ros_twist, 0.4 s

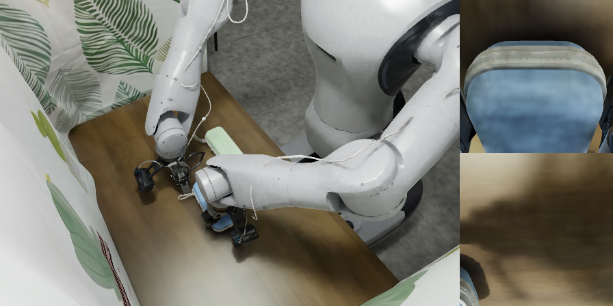R 480 -112 12, 2 -1 -100, -3 -100 1, 120. L 430 78 14, -1 -3 -100, 100 -3 0, 83. Camera 587 410 873, -28 -50 -82, -87 50 -1

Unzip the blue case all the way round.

right_twist: {linear: {x: -0.021, y: -0.039, z: -0.001}, angular: {x: 0.00, y: 0.00, z: 0.00}}
right_gripper: {position: 0.120}
left_twist: {linear: {x: -0.001, y: -0.001, z: 0.002}, angular: {x: 0.00, y: 0.00, z: -0.02}}
left_gripper: {position: 0.060}
